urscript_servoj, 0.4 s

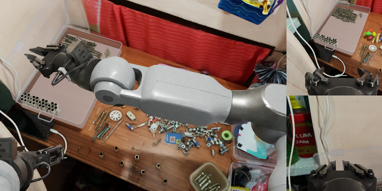R joints 20 72 -52 85 89 -23 21, 663 229 266, 63 70 -34, 74 -67 0, 20. L joints 97 21 -72 -135 -147 30 -59, 420 225 194, 57 -6 -82, -14 -99 -3, 89. Camera 125 22 914, 48 -9 -87, -19 -98 0
servoj([0.3532, 1.2516, -0.9098, 1.4768, 1.5460, -0.4076, 0.3635]) # right
rq_move(199) # right
servoj([1.6892, 0.3595, -1.2646, -2.3532, -2.5739, 0.5237, -1.0369]) # left
rq_move(0) # left

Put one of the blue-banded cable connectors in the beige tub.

servoj([0.3735, 1.2128, -0.9597, 1.5174, 1.5739, -0.3665, 0.3681]) # right
rq_move(198) # right
